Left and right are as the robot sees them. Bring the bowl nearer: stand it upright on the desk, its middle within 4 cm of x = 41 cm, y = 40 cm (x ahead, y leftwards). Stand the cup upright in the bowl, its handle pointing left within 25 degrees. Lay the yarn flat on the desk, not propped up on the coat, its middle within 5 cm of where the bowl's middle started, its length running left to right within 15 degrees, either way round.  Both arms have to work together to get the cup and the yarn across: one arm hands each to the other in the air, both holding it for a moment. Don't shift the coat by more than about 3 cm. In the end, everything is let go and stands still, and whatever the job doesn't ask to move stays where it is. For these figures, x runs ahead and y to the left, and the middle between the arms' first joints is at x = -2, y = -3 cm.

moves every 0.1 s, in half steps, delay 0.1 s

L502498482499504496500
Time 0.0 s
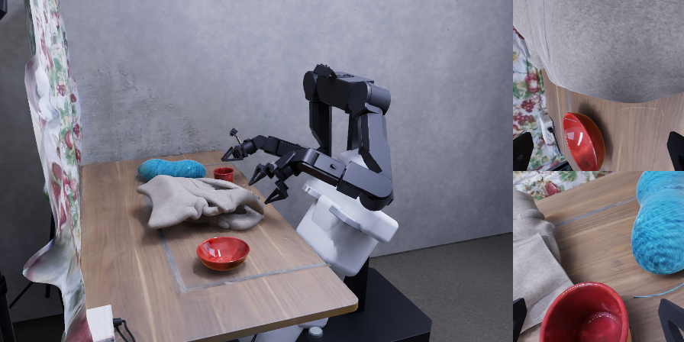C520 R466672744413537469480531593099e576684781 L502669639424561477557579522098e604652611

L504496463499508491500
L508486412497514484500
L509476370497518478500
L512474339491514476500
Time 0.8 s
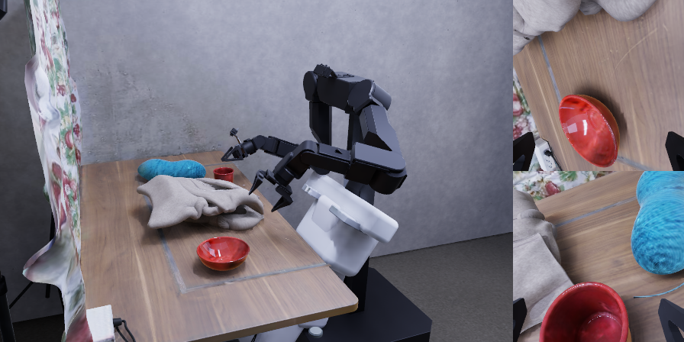C520 R466672744413537469480531593099e576684781 L504665607438578499578562501094e605624595

L494534360498514470476
L489548367499514468464
L485552368498514470478
L479564410502504477484
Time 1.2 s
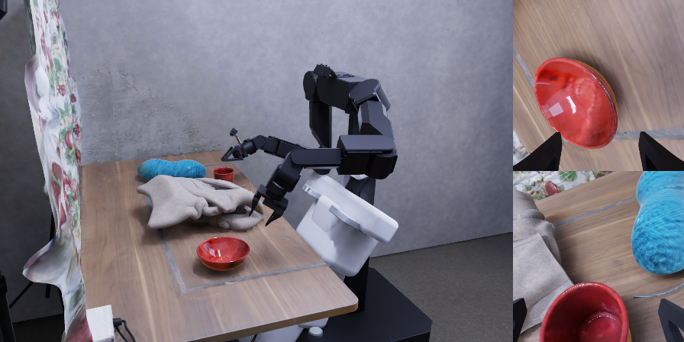C520 R466672744413537469480531593099e576684781 L501670582453588507587547484049e594611592

L479574444499498485500
L490564475501498492500
L496546488500496494500
L503524492501496496500
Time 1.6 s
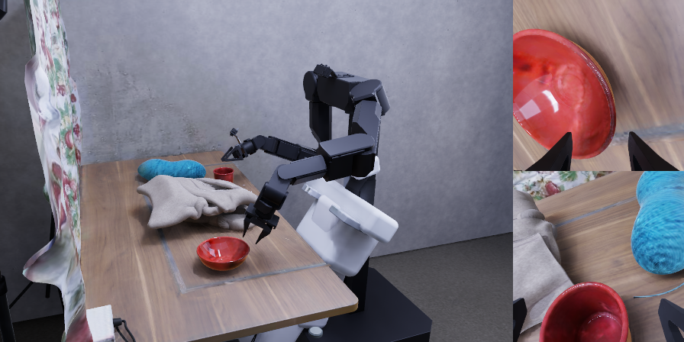C520 R466672744413537469480531593099e576684781 L495681574459591508589542481041e581610595

L511518493500496494500
L510514497
L506512500
L506510500
